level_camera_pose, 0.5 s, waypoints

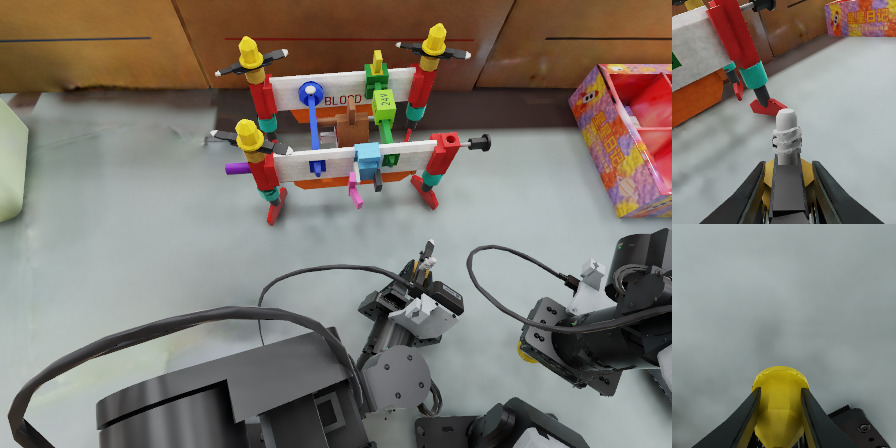R 277 493 43, 0 100 1, 80 0 -60, 24. L 120 480 149, 45 16 88, 84 27 -47, 28. Camera 553, 0 90 43, 100 0 0
R569623261500600501580500440024 L530620287545516588584527453028

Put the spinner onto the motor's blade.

R562611270487599499599513503000 L530620287544516588584527453000
